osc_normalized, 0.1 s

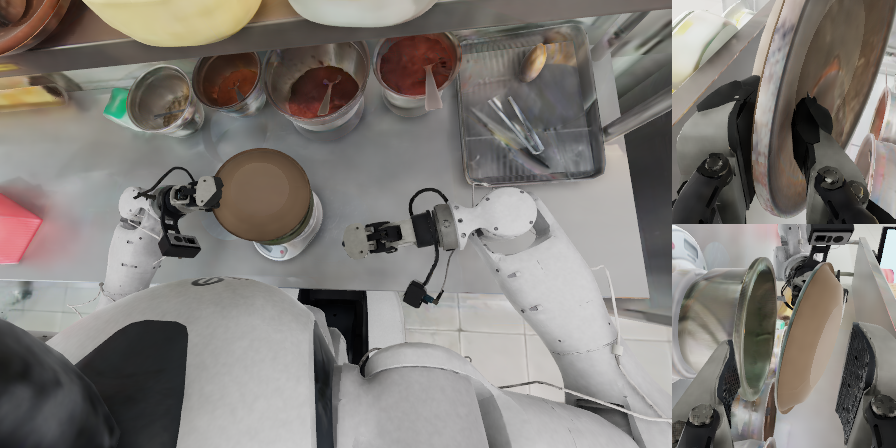R 193 -152 199, -19 97 -16, -3 15 99, 52. L 287 91 224, 0 -95 32, -3 -32 -95, 11. Camera 147 -201 696, 17 15 -97, 2 -99 -15

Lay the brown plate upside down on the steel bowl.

[0.000, 0.000, 0.000, 0.000, 0.000, 0.000, 0.14, -0.002, -0.004, -0.010, 0.012, 0.000, -0.002, 1.00]
